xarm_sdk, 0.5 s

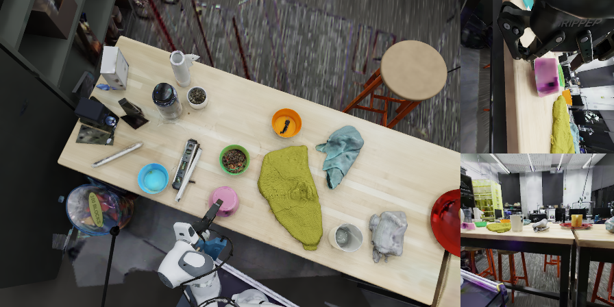R 279 302 57, 87 -8 -50, 49 -9 87, 86. Camera 178 199 1472, 21 11 -97, 46 -89 0
arm.set_servo_cartesian([279.4, 301.8, 57.0, 119.7, -2.2, 83.5])
arm.set_gripper_position(840)

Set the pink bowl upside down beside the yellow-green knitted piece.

arm.set_servo_cartesian([218.4, 292.8, 74.6, 120.0, 0.1, 82.8])
arm.set_gripper_position(847)
